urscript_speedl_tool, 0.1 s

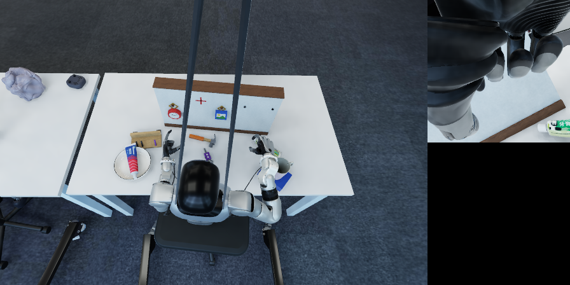R 192 870 476, -76 49 43, 31 -31 90, 34, tips -39 70 131, -38 117 130, -32 75 77, -47 78 73, -57 81 60. L -163 984 558, 78 -20 59, -61 -11 78, 85, tips 4 49 135, 0 152 125, 14 81 76, 29 84 75, 42 84 66. Camera 1057, 2 88 48, 100 -2 0

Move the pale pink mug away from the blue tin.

speedl(in_tool([-0.009, -0.026, -0.117, 0.31, -0.59, -0.13]), a=5) # right
rq_move(158) # right
set_thumb([0.000, 0.000, 0.000]) # right
set_index([0.000, 0.000, 0.000]) # right
set_middle([0.000, 0.000, 0.000]) # right
set_ring([0.000, 0.000, 0.000]) # right
set_little([0.000, 0.000, 0.000]) # right
speedl(in_tool([0.000, 0.000, 0.000, 0.00, 0.00, 0.00]), a=5) # left
rq_move(0) # left
set_thumb([0.000, 0.000, 0.000]) # left
set_index([0.000, 0.000, 0.000]) # left
set_middle([0.000, 0.000, 0.000]) # left
set_ring([0.000, 0.000, 0.000]) # left
set_little([0.000, 0.000, 0.000]) # left
